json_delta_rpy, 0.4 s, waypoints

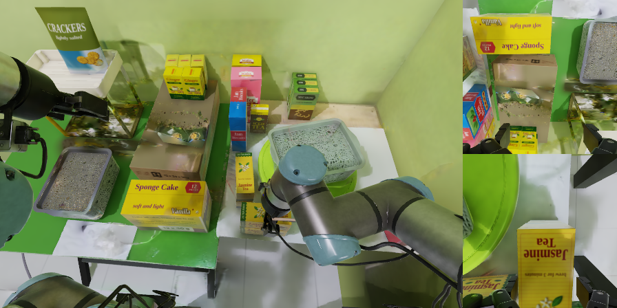R 286 -19 105, 1 14 -99, -100 5 0, 70. L 375 360 419, 45 0 -89, 0 100 0, 87. Camera 73 37 771, 53 6 -85, 5 -100 -4

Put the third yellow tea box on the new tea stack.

{"right": {"position": {"x": 0.0, "y": 0.0, "z": 30.0}, "rotation": {"roll": -0.1, "pitch": 0.4, "yaw": -0.4}}}
